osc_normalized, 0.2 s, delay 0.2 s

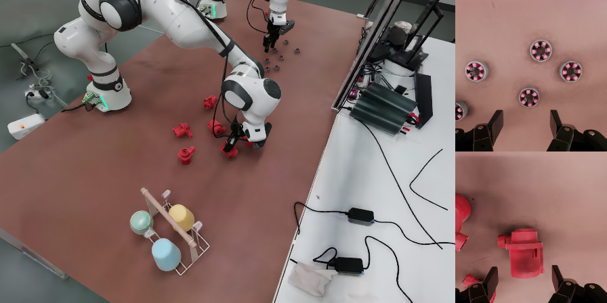R 619 -538 71, -31 -2 -95, 7 -100 0, 71. L 517 202 90, 0 0 -100, -22 -98 0, 58. Camera 853 -1126 859, -22 56 -80, 89 44 6

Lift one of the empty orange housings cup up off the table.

[-0.008, 0.000, -0.031, 0.000, 0.000, 0.000, -0.70, 0.011, -0.003, 0.001, 0.000, -0.003, 0.004, -0.37]
